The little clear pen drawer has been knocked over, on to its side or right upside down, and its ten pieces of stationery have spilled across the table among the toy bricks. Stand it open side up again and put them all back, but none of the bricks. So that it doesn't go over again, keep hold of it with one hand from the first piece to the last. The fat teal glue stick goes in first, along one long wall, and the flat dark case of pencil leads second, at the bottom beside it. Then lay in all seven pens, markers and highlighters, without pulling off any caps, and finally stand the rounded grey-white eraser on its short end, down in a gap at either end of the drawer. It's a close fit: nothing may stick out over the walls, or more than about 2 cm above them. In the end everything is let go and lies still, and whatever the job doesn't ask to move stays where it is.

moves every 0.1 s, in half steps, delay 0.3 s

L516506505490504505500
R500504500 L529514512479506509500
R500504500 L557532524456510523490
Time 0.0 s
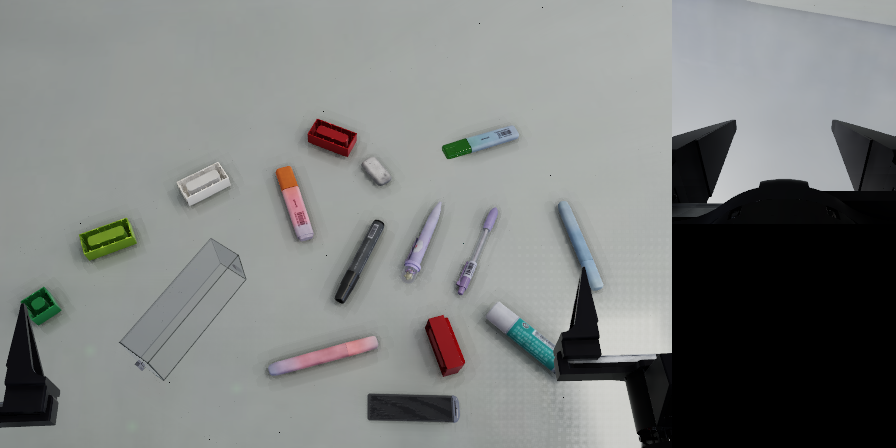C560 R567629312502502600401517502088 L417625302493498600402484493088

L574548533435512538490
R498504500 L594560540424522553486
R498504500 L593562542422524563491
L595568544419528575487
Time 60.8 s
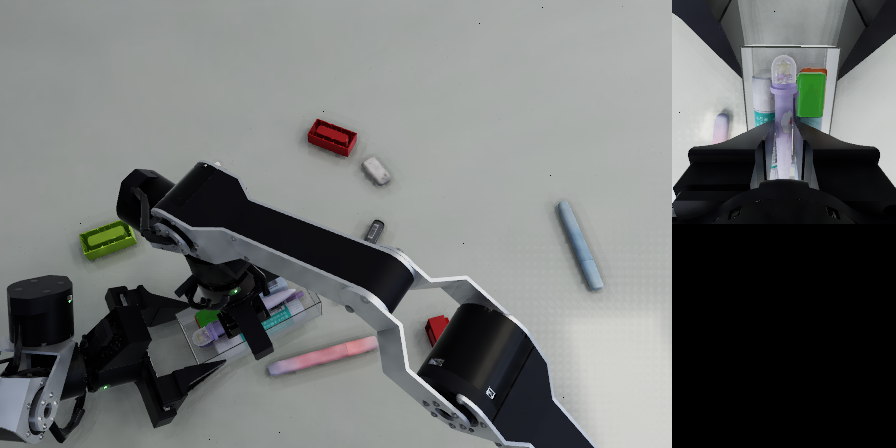C560 R470674315501600499450501587016 L461677313575553540453500588072

R498498502502502502505
R498482502
R494466506504502502500
R505444508502498502500
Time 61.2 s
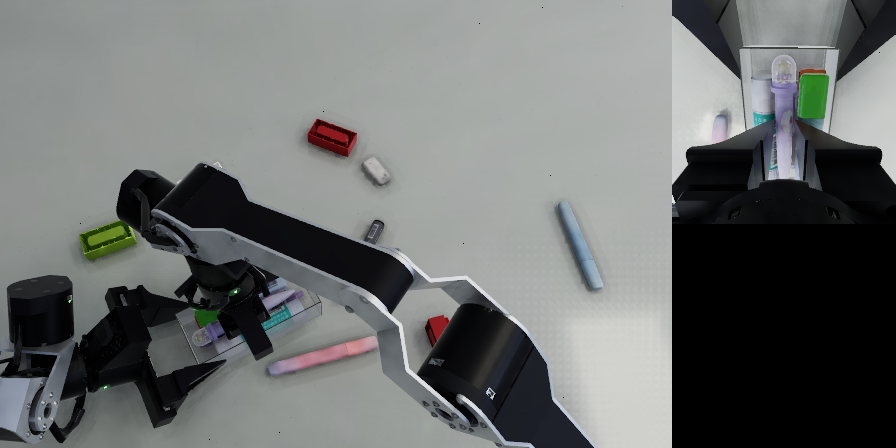C560 R470674315500600499450501587020 L461677313575553540453500588072

R517428511502494500500
R556448532500478500500
R591476554500464502500
R626504572498456500521
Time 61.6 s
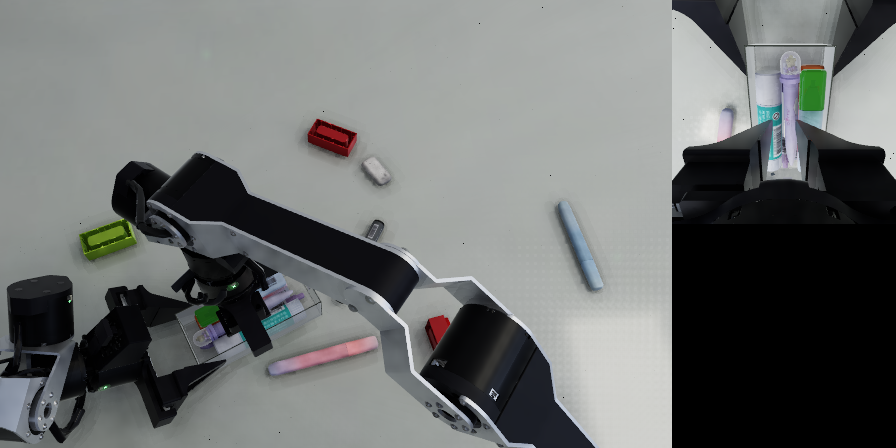C560 R471669315501600499450502586021 L461677313575553540453500588072

R635514575498450500521
R622526566498452500512
R604532557498456502500
R562536534500472502500
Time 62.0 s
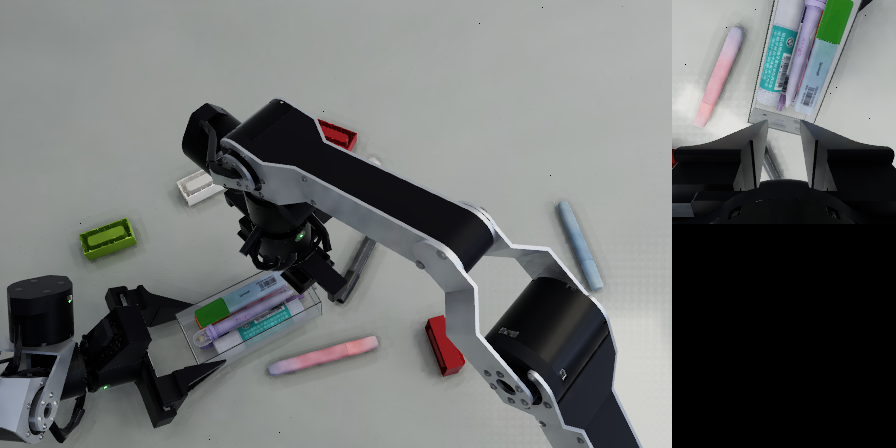C560 R488665327500600500426501567034 L461677313575553540453500588072

R529536516500486502500
R506520502500492502500
R502508500
hold
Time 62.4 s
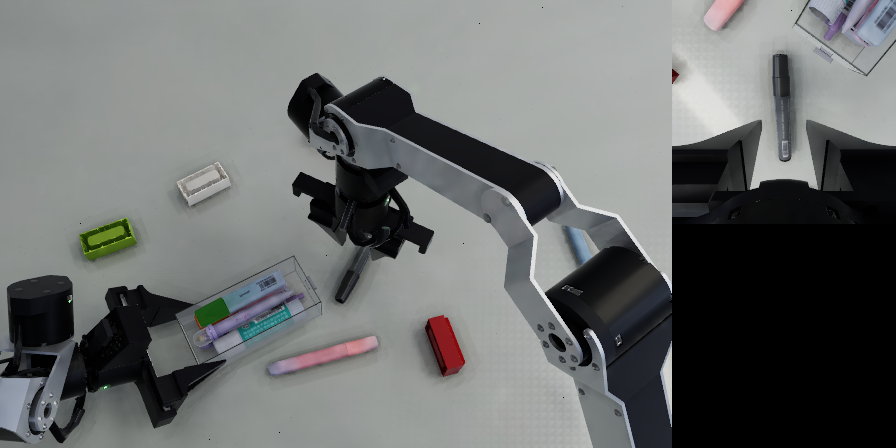C560 R505672337500600500411500545041 L461677313575553540453500588072

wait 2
R502516498
R504532496498498498500
R504542496498498498495
R502546500500500500495
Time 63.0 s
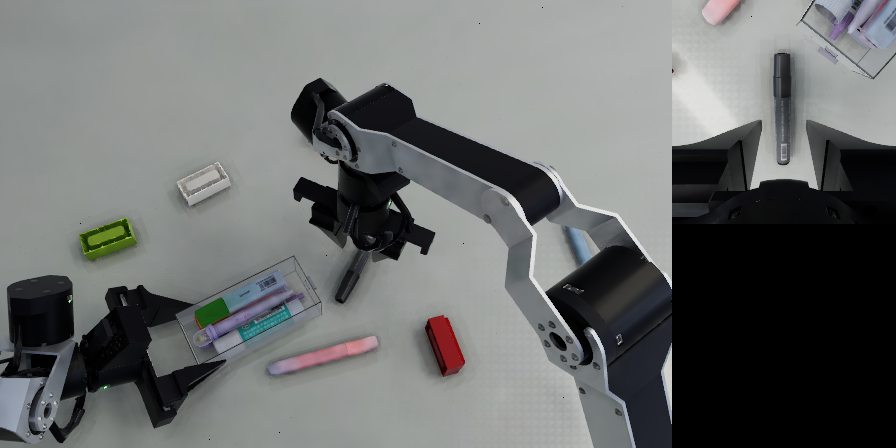C560 R505673337499600500410499543041 L461677313575553540453500588072

R502530500500500500486
R504514498498500498486
R502502500500500500486
R500500502500500500486
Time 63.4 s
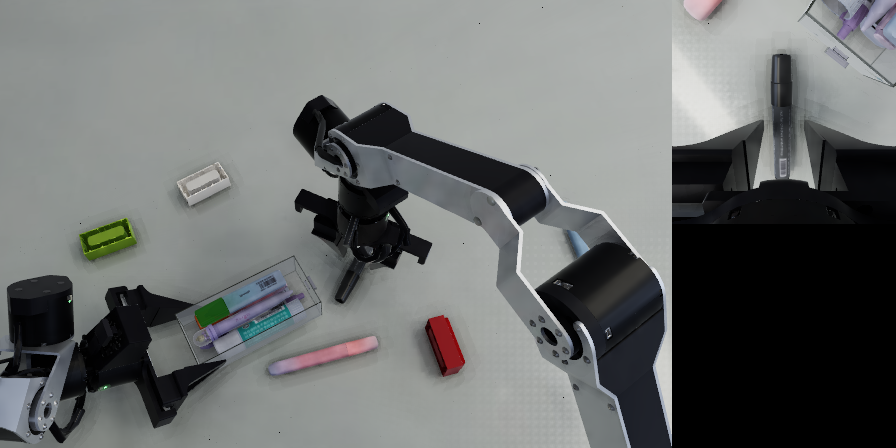C560 R506680337499600500410499543034 L461677313575553540453500588072

R500494504502500500487
R498490504502500500490
R496454504502498502494
R492418503502498502494
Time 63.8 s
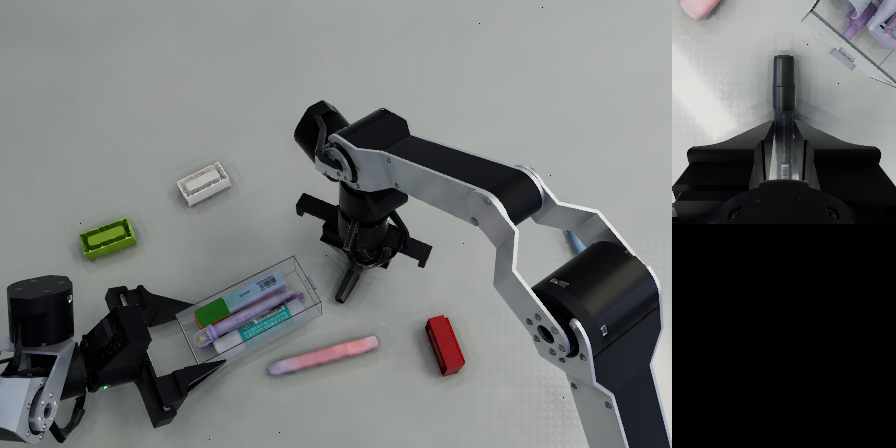C560 R506681337499600500410500543017 L461677313575553540453500588072

R463402490502510502493
R436408472500522502490
R400446439494536498490
R379478424490548495490
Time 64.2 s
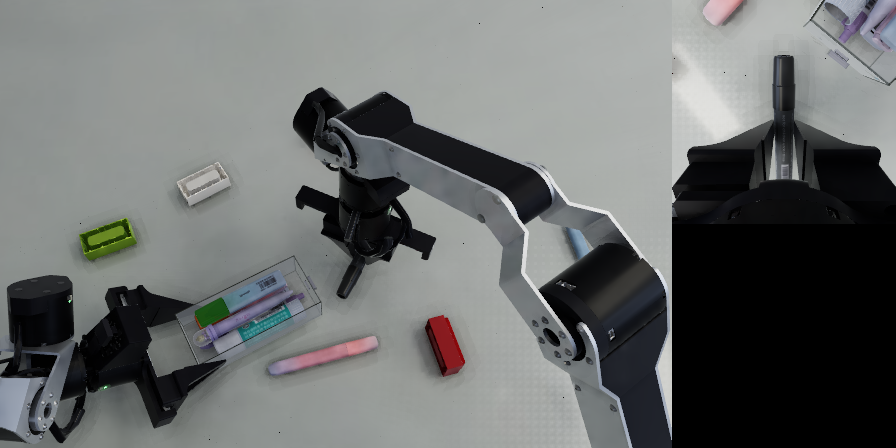C560 R506674336501600498411501545017 L461677313575553540453500588072

R373502415489550491490
R381508416489552487490
R418516440493538487490
R448526461495522492490
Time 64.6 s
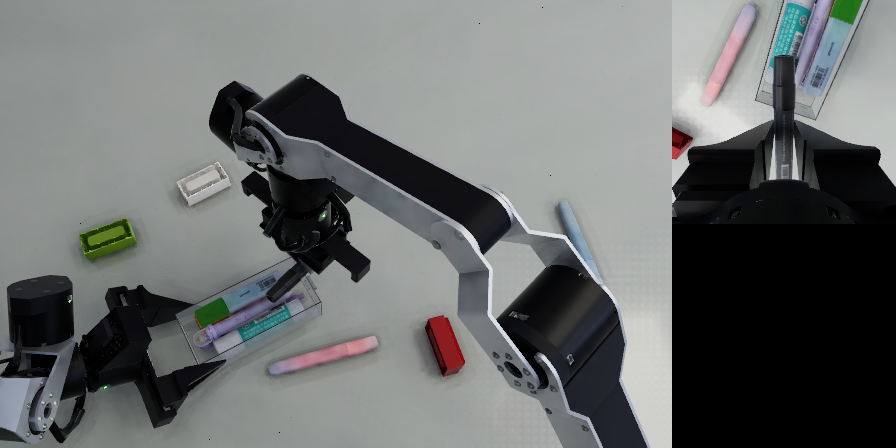C560 R487663325501600494429505570016 L461677313575553540453500588072

R483538479496514494490
R499546486498506496490
R505532488
R505514488500500500490
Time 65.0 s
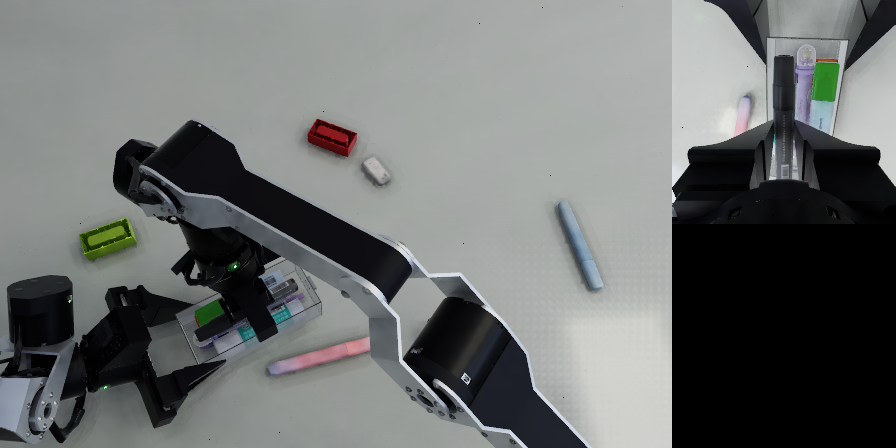C560 R472667314507599488449514585016 L461677313575553540453500588072

R498498494
R498492498
R498494498
R498496498
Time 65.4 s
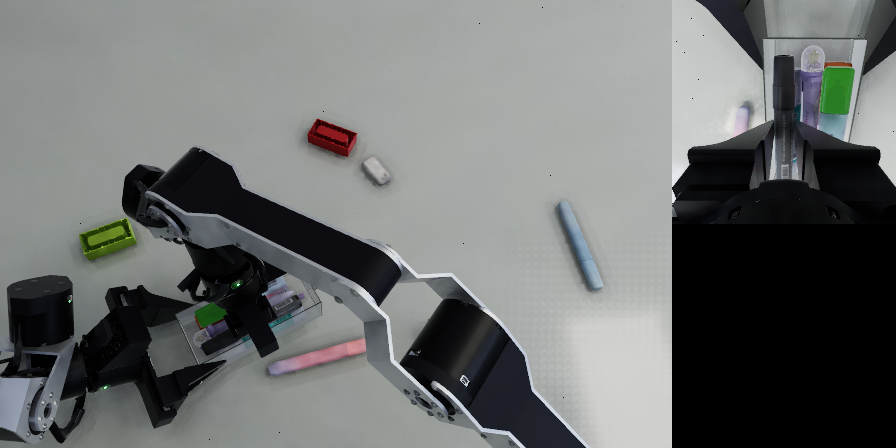C560 R473673312508599487451516586016 L461677313575553540453500588072

R498494500
R498494500
R498496500
hold
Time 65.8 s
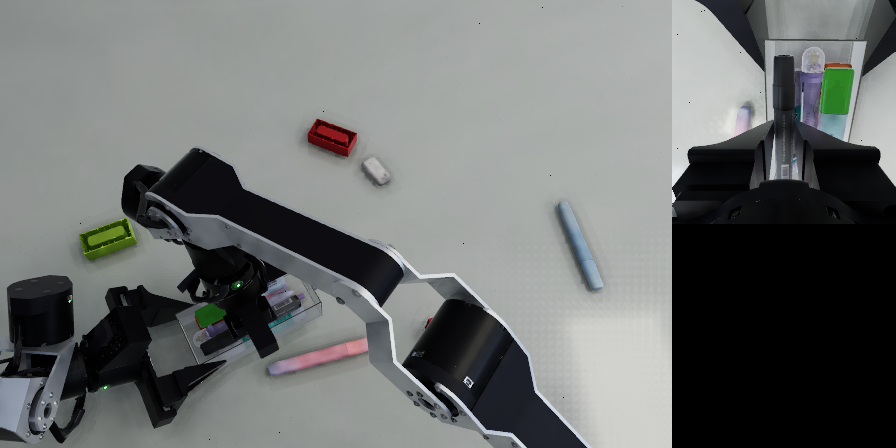C560 R473673312508599487451515586016 L461677313575553540453500588072

R498498498500500502514
hold
R498482502
R500470502500500498492
R510454499498502500491
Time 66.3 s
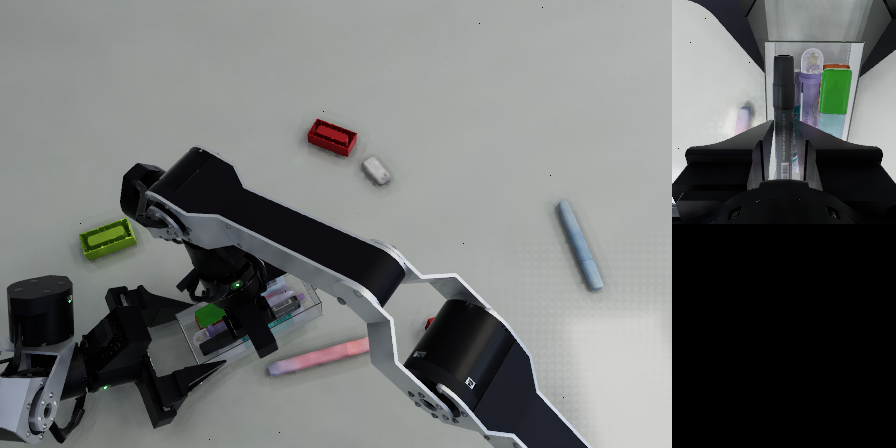C560 R472672312506599488451514586023 L461677313575553540453500588072

R514446499498504504494
R537464492495512514500
R553488489492520524500
R569506485492524532520
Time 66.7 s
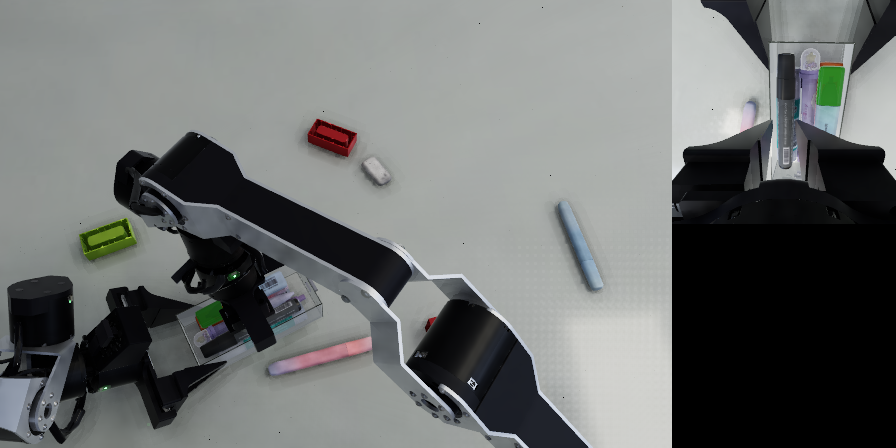C560 R473666311506599487451515586020 L461677313575553540453500588072

R571514481494524536520
R572516477495524540512
R576516477495524542500
R567526480498520538500
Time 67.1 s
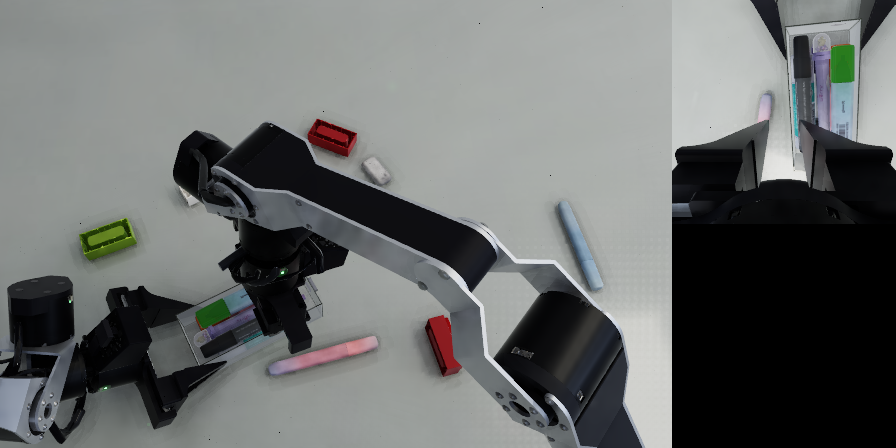C560 R480664310487598482459511590032 L461677313575553540453500588072

R557536484500516532500
R531538490501508520500
R516536495501504510500
R504522502504500506500
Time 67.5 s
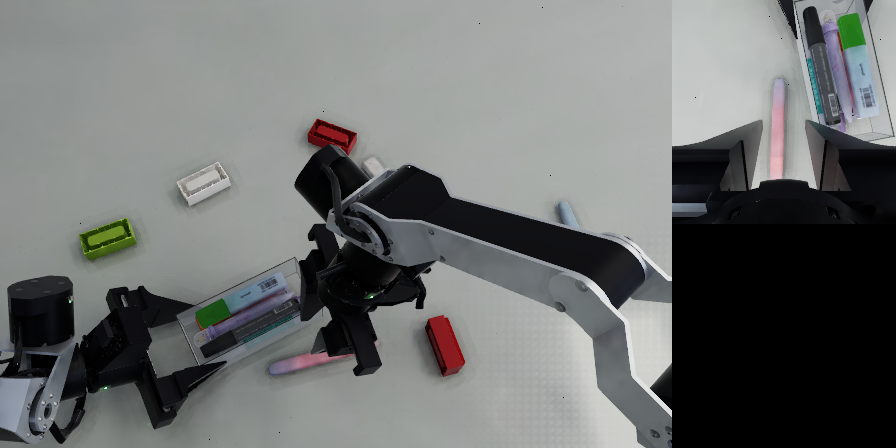C560 R491667307458590484470503595039 L461677313575553540453500588072

R502510500
R502506500
hold
hold
